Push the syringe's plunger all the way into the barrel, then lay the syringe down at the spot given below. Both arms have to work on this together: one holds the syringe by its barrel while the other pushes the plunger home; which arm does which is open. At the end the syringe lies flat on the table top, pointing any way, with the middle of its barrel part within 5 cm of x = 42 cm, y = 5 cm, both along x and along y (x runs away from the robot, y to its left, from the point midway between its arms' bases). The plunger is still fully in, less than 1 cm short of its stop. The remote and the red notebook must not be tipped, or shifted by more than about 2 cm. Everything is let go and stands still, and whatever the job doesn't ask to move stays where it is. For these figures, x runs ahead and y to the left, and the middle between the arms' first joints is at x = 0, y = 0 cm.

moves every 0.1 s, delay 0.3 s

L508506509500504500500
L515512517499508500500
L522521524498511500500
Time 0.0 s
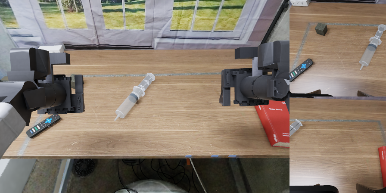C546 R568603346499567574600499503073 L443602339498568573600499504073

L529529527495513501500
L529529526495513501500
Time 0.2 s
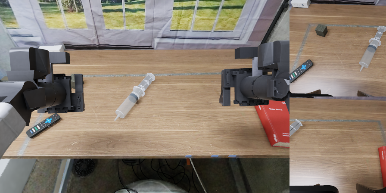C546 R568603346499567574600499503073 L444602341498566575600499503073

L529529525496513501500
L528526527497514501500
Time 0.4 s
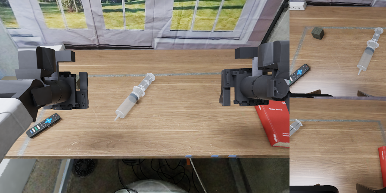C546 R568603346499567574600499503073 L447604346501566575600499499073

L529525526497514502500
L529527527497514502500
